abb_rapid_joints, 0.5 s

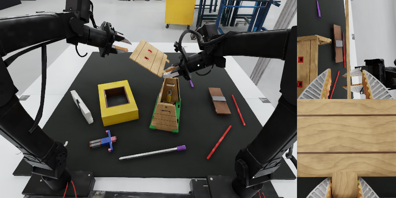R joints 18 90 69 -32 -51 -45, 326 -52 238, 15 86 -49, 98 -17 -1, 19. L joints -10 83 76 -27 46 -45, 372 98 325, 44 -80 -41, -9 -49 87, 28. Camera -208 -4 563, 76 3 -65, 4 -100 0
T_ROB_R: MoveAbsJ [17.5,89.9,69.1,-31.7,-51.5,-45.2], vmax, fine, tool0;
T_ROB_R: g_MoveTo 19.4;
T_ROB_L: MoveAbsJ [-10.1,83.2,76.0,-27.5,45.6,-44.9], vmax, fine, tool0;
T_ROB_L: g_MoveTo 28.5;

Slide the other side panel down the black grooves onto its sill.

T_ROB_R: g_MoveTo 0.0;
T_ROB_L: MoveAbsJ [-14.3,87.2,77.0,-22.4,42.1,-48.4], vmax, fine, tool0;
T_ROB_L: g_MoveTo 27.9;
